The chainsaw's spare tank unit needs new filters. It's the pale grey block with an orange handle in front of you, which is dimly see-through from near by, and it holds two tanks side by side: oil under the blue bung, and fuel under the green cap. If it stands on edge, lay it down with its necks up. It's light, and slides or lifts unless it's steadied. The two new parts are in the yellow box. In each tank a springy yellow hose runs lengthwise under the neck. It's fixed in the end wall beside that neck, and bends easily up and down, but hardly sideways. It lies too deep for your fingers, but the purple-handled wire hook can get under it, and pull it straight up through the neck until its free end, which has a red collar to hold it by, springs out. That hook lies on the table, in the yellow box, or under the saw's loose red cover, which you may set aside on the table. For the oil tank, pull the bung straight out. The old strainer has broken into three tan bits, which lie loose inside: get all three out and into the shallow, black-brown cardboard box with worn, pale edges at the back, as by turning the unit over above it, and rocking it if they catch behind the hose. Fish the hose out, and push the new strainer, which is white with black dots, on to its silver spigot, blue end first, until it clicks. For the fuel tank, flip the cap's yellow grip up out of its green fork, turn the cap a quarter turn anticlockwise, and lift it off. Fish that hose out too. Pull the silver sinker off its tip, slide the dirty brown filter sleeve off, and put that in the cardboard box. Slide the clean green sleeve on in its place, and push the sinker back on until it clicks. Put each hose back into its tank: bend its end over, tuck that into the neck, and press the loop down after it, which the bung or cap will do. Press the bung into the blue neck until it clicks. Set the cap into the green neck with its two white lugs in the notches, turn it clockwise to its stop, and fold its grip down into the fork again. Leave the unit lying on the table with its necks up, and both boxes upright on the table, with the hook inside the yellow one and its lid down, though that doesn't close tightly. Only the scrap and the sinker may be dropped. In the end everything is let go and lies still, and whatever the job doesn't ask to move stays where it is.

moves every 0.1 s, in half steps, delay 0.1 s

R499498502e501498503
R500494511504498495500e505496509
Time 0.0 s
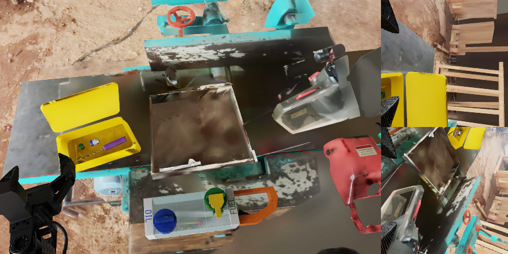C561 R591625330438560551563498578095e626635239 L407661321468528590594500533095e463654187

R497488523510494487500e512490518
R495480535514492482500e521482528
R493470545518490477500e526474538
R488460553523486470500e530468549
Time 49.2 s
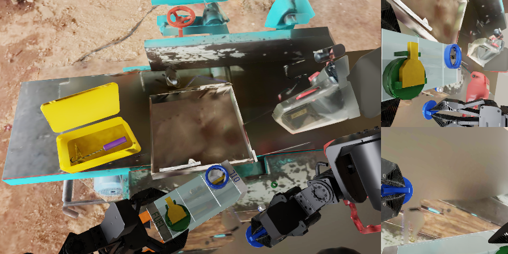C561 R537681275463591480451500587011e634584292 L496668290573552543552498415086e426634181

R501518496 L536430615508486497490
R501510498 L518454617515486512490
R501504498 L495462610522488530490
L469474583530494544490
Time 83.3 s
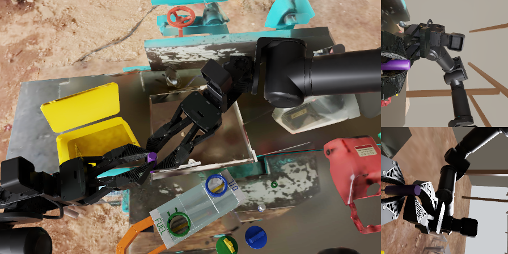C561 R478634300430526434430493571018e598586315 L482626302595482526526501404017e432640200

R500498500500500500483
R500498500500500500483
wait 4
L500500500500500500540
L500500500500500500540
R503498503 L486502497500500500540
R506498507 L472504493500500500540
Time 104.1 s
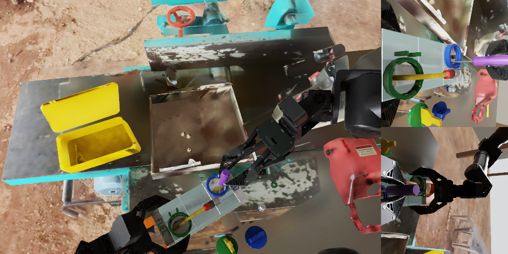C561 R516654300426540445441502581017e625581300 L497683287576549543549500413086e429637176

R491500505504420501490 L498504499
R488484502502454501490 L498504499
R485472500502486501490 L496504499
R494460498 L496504499
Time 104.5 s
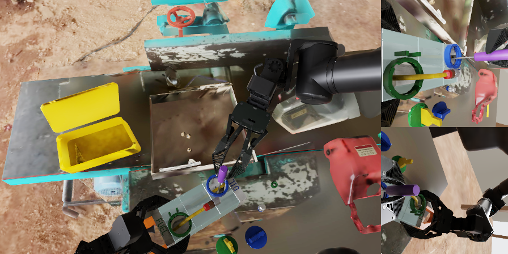C561 R516653301455541421414502550017e603582314 L497683287576549543549500413086e429637176

R494458500 L496504499
R494460498500502504490 L496504499
R494464500 L496504499
R494464500 L496504499
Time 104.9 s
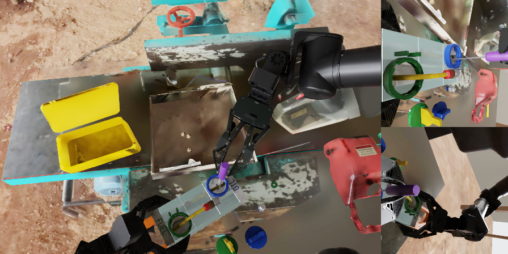C561 R516648301454541421414502551017e605579313 L497683287576549543549500413086e429637176

R494464498501502503490 L498504499
R494464498 L498504499
R494462498 L496504499
R494462498500500504490 L496504499
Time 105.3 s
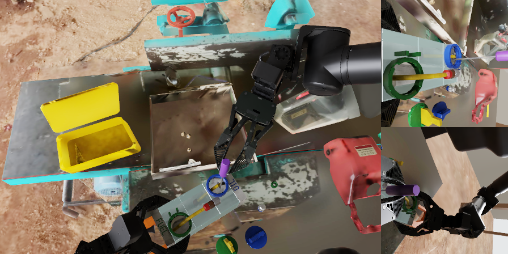C561 R516644301453542422415503552018e608577312 L497683287576549543549500413086e429637176

R494462500 L496504499
R494460500500502504490 L498504499
R492460499500502506490 L498504499
R492458499502500507490 L496504499
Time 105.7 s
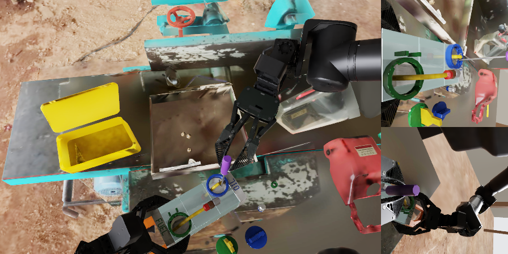C561 R516640301452542423416503554017e610575311 L497683287576549543549501413086e429637176

R493458497 L498504499
R492454499500494504490 L498504499
R494456500500492504490 L498504499
R489460500502492505490 L498504499
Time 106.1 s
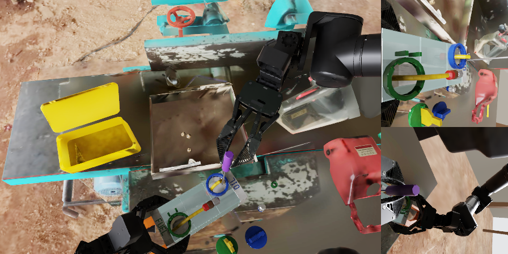C561 R516634301453541422415503553017e611573310 L497683287576549543549501413086e429637176

R492468499502494505490 L498504499
R489472500500496504490 L498504499
R492480499
R494488500
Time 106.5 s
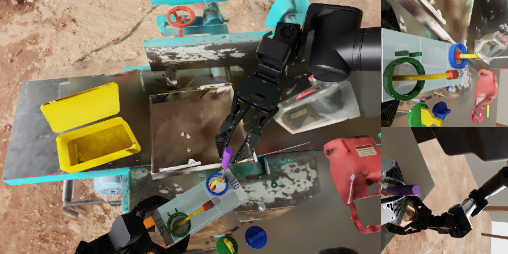C561 R516631301455541421414503550017e610572310 L497683287576549543549501413086e429637176

R494488498
R494490498
R494490498
R494490498
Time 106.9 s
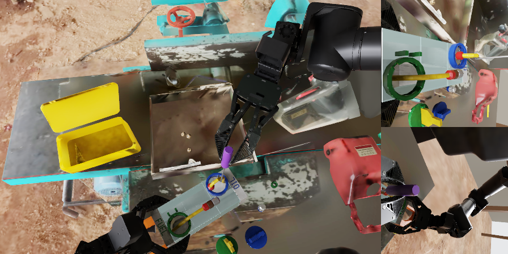C561 R516631301455541421414503550017e610572310 L497683287576549543549501413086e429637176

R494490498
R494490498
R496492499
R499494497
R499496497
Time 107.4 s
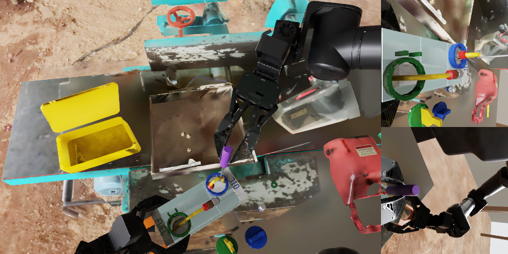C561 R515630301455541421413502550017e610572311 L497683287576549543549501413086e429637176

hold
hold
hold
hold
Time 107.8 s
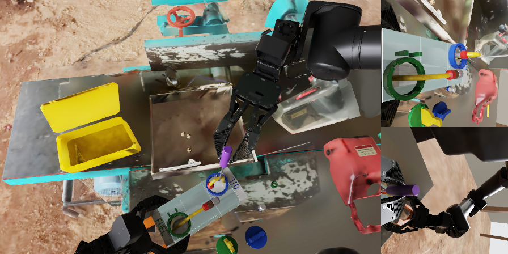C561 R515629301455541421413501550017e610572311 L497683287576549543549501413086e429637176

hold
hold
hold
hold
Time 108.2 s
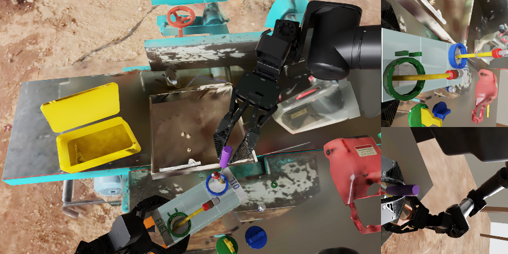C561 R515629301455541421413501550017e610572311 L497683287576549543549501413086e429637176

hold
L498502499497500501514
L498502499497500501509
L498500499500500500508
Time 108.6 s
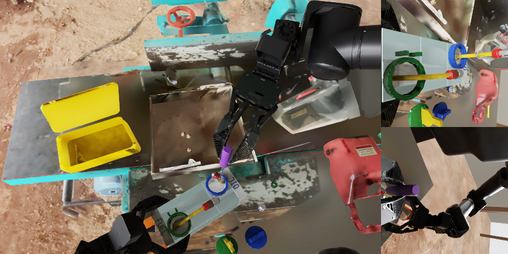C561 R515629301455541421413501550017e610572311 L497684287575550543550500413088e429637176

L499494502503502499505
L499496502
L499496502
L501494503
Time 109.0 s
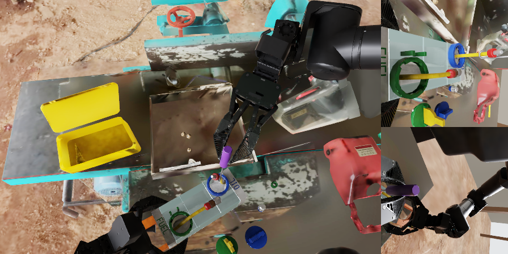C561 R515629301455541421413501550018e610572311 L497685287575550542549500413094e429637176

L501494503
L501494503
L501494503
L501494503
L502496501
L502496501
L502496501
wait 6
R502504501501500503490 L504478501502498494500
R504508501500500504490 L506458502504498489500
R506518500500500506490 L506434502508498484500
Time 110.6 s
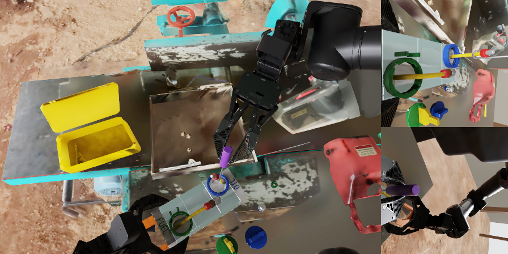C561 R515629301455541421413500550018e610572310 L497682287576548543549500413094e429637176

R506526502501500509490 L507418503512498481500
R509534504493500517490 L503418514521498468500
R513538505486500525490 L497426523526498456500
R514540503485500522490 L489462522518496460500
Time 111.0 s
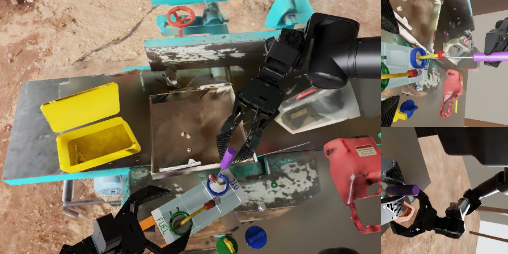C561 R516633301451533419413491549017e610577311 L499663290584525548550501413094e430637174

R508534501487500516490 L490476520514498469500
R503520499493500508490 L496494511508498484500
R501512498 L496502505
L498504499
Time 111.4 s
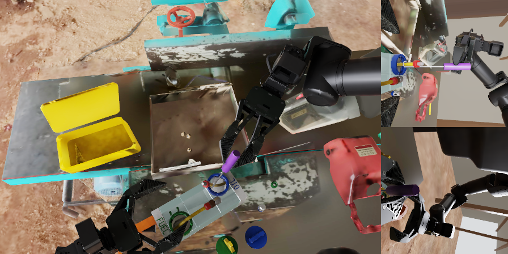C561 R518637302448522418415486550017e607585312 L498658293586505551551500414094e437642175

L498504499
L500504500
L500504500
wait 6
L509500504500500500460
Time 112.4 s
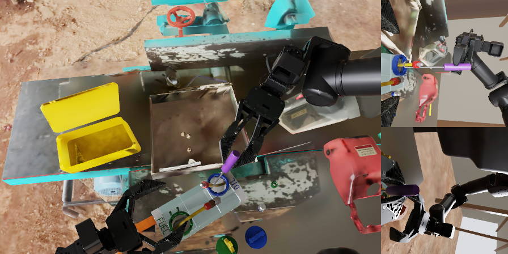C561 R518638302448522418415486550018e607585312 L498658293586505551551500414094e437642175

L520500510497500501460
L534496518500502500460
L540490524502502501464
L536494523500500500480
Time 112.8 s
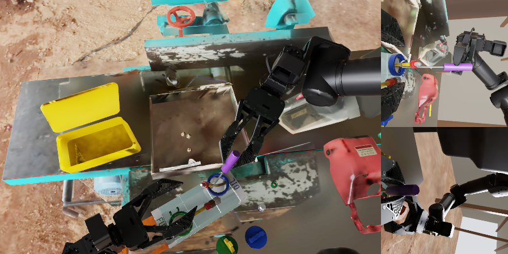C561 R518638302448522418415486550018e607585312 L502659295586506551551500414055e438644177

L529494518500500500489
L523496513
L518496509
L509498506
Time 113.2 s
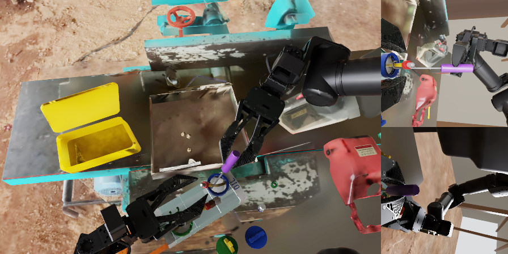C561 R518638302448522418415486550018e607585312 L507658299586506551551499414041e440645180

L504498501
hold
hold
L500498500502500501460
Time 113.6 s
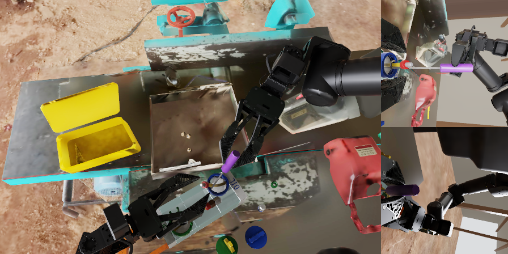C561 R518638302448522418415486550018e607585312 L508658299586506551551499414041e441646180

L500498500502500501460
L500498500500500500468
L500500500500500500486
L500500500500502500486
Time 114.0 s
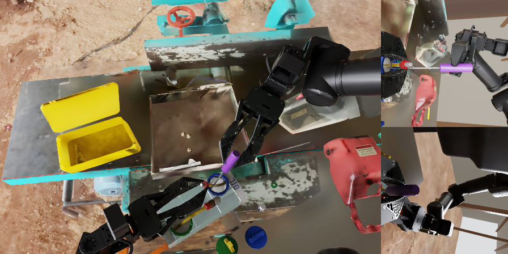C561 R518638302448522418415486550018e607585312 L508658299586506551551500414015e441646181

L500500500500502500486
hold
hold
hold
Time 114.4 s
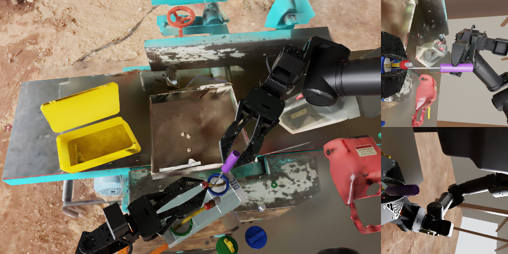C561 R518638302448522418415486550018e607585312 L508658299586506551551500414015e441646181

hold
R499506497
R497512497
R503512486
R511508477
R529484477501500496490
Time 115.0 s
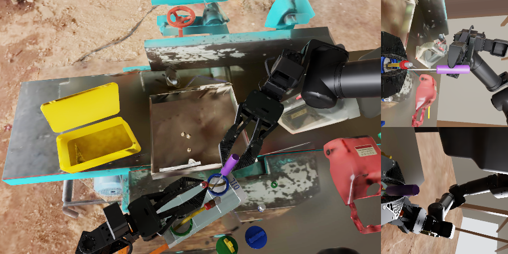C561 R517639301448522418415485550018e606586312 L508658299586506551551500414015e441646181

R541462484503500493490
R533450509519498490490
R525454525532494489490
R498466544549490489490
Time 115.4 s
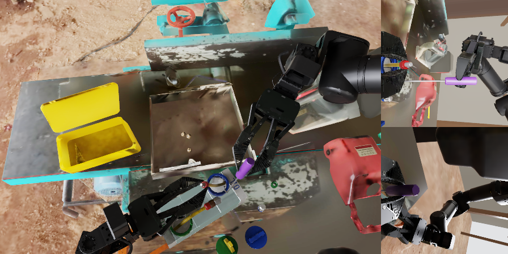C561 R525635298452533419412488547017e615579308 L508658299586506551551500414015e441646181

R476484555560484489490
R462490558562480490490
R459494559562480490490
R458498557562478495490
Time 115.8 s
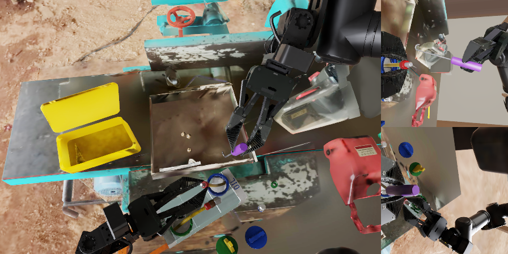C561 R522633307464563432407481532018e613571309 L508658299586506551551500414015e441646181

R453498553562476496490
R448504544558470499490
R445508541557466503490
R441514535553462508490
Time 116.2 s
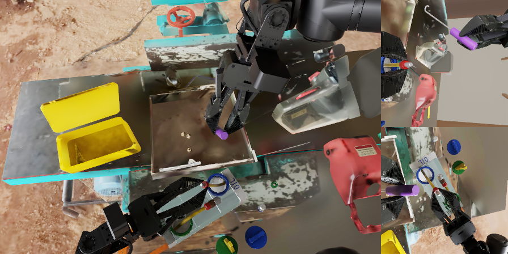C561 R512636321476591465403475501018e603561312 L508658299586506550551500414015e441646181

R437514529548460510490
R436518526545458511490
R434524525544456513490
R434526521544454513490
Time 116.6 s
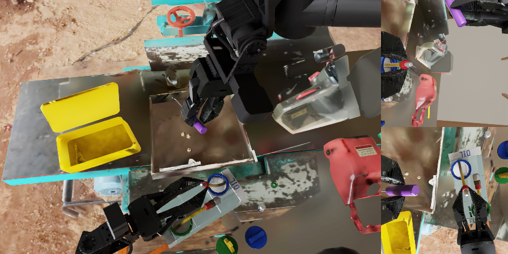C561 R500639329475597493410474464018e594558314 L508658299586506550551500414015e441646181

R435526517544454513490
R433526517541452512490
R431528516539452509490
R429532515538450508490
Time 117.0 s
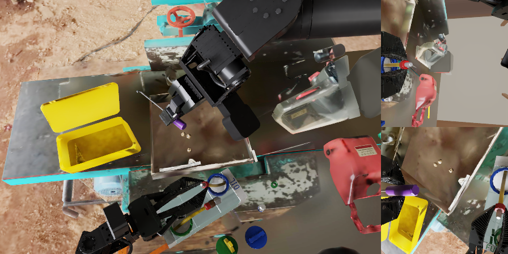C561 R486645335464592515431485429017e586559316 L508658299586506550551500414015e441646181

R430534509536448508490
R431538507533448504490
R429540506532446502490
R429544506529444498490
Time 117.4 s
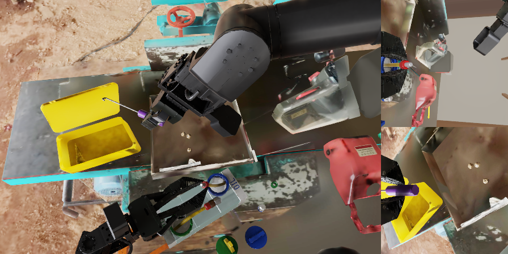C561 R471651339452585523464504407017e577562317 L508658299586506550551500414015e441646181

R431546507527442496490
R429546506526442493490
R429548504526442493490
R429548504526442493490
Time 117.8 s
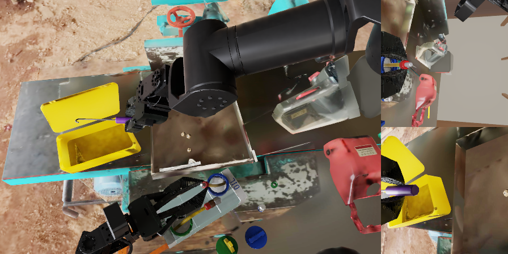C561 R456659341444581518506525403017e564565316 L508658299586506550551500414015e441646181

R433552506525444491490
R447544505522454494490
R458536503517464496490
R481522503508482497490
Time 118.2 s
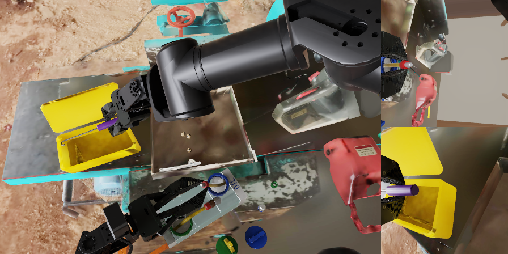C561 R443666342442581510541540418017e551569314 L508658299586506550551500414015e441646181

R496510500
hold
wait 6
R500510500
R497520501
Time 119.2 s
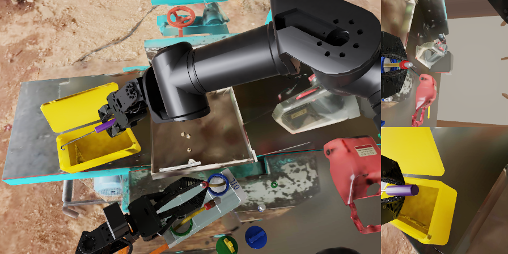C561 R441669342443581509545541421017e548571313 L508658299586506550551500414015e441646181

R497534503
R495542502501502498490
R498542499
R498538499e502540501
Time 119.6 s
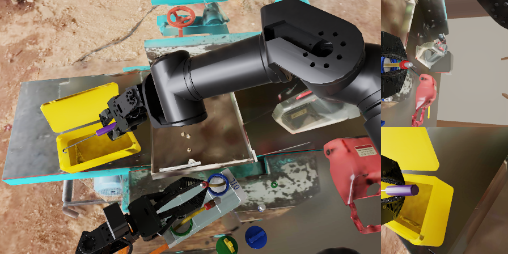C561 R440675343443582510545541421017e546575312 L508658299586506550551500414015e441646181

R501534503e506540502
R501532498
R502530501
R499528502
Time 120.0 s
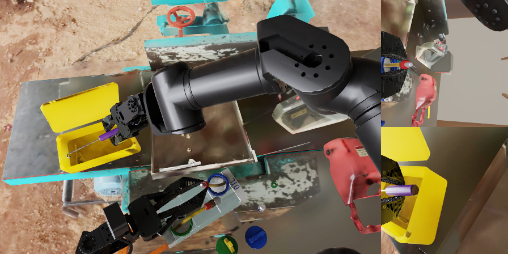C561 R441681343443582510545541421017e546581312 L508658299586506550551500414015e441646181

R499526502
R502522501
R502512501e506518500
R501504503e507514503
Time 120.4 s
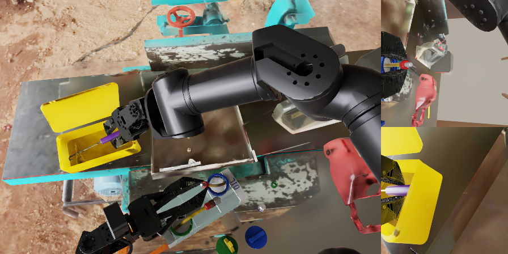C561 R440686343443582510545541421017e545585312 L508658299586506550551500414015e441646181

hold
hold
hold
hold
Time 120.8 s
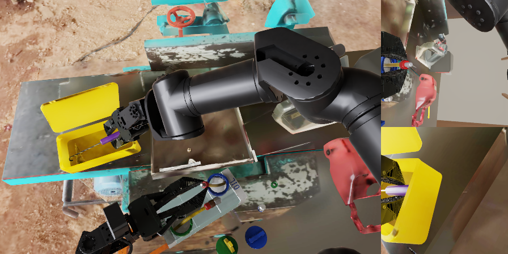C561 R440686342443582510545541421018e546586312 L508658299586506550551500414015e441646181

R501500503500502500514
R500500500500500500507
R498498499499500502505
R500500500
hold
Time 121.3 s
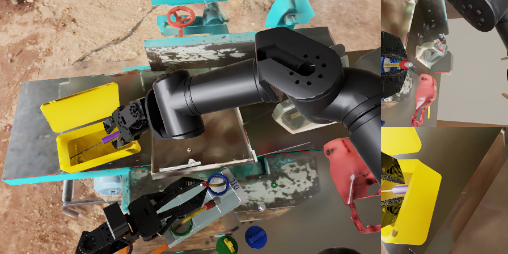C561 R440686343443582510545541421024e546586312 L508658299586506550551500414015e441646181

hold
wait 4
R507488498500500500508
R514476497500500500508
R520452499500500500506
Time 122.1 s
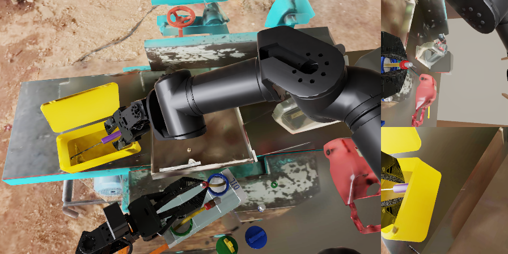C561 R441685342443582510545541420027e548585313 L508658299586506550551500414015e441646181

R523436501
R534426501494514500500
R546424497485528500500
R562438490474542500500
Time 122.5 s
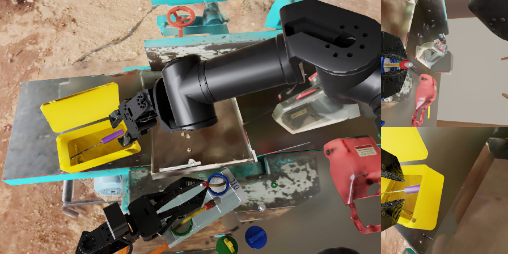C561 R448674341444583510539537416031e555576316 L508658299586506550551500414015e441646181

R577454490468552498500
R585464486465554497500
R583462486464556499500
R582462487466556499500
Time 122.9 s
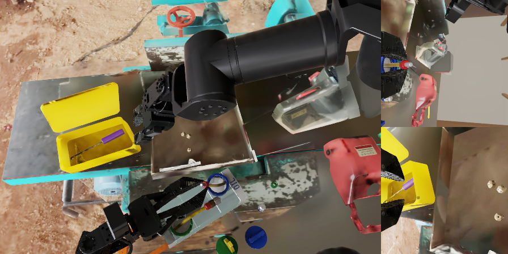C561 R464666337450586510504514401031e568571318 L508658299586506550551500414015e441646181

R582464487466556499500
R584468488464556499500
R586470489464556499500
R585474486466556499500
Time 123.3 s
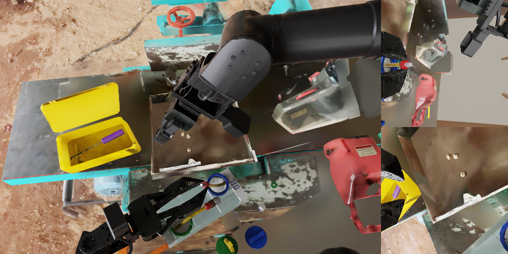C561 R482660333455589506463488408031e584571318 L508658299586506550551500414015e441646181

R582478483466556499500
R581486480465556497500
R582494479463558496500
R579500473464558499500
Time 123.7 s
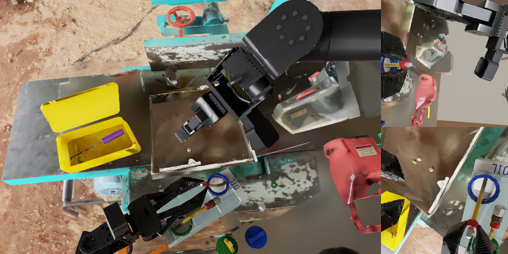C561 R497656329458591500430468436031e601572314 L508658299586506550551500414015e441646181

R578504471465556497500
R579512464463556496500
R575514463462556498500
R573520456462556498500
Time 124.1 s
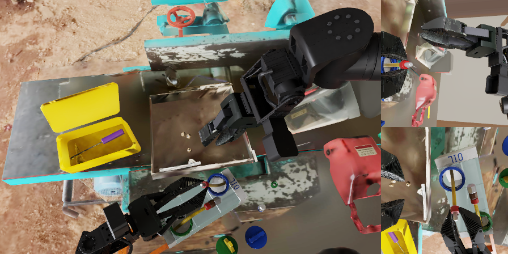C561 R512656323458591494411458480031e618576306 L508658299586506550551500414015e441646181

R571524457463556496500
R569530452462556498500
R564534452462558498500
R564536448462558498500
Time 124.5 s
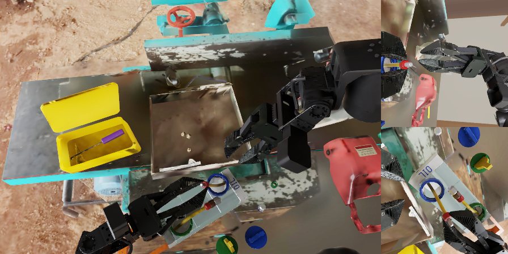C561 R526661314456589487413461529031e632579294 L508658299586506550551500414015e441646181

R564536448463556496500
R564536448463556496500
R561536449462556498500
R561536449462558498500
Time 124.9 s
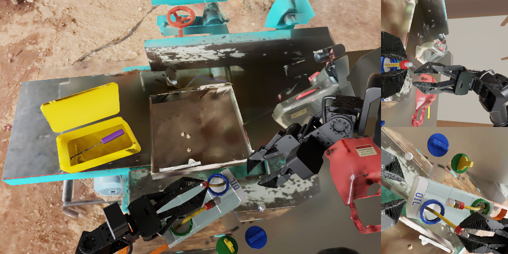C561 R538668305452586483433476571031e642582280 L508658299586506550551500414015e441646181

R562536452462558498500
R551528458470546499500
R542524469477536497500
R520512482487518499500
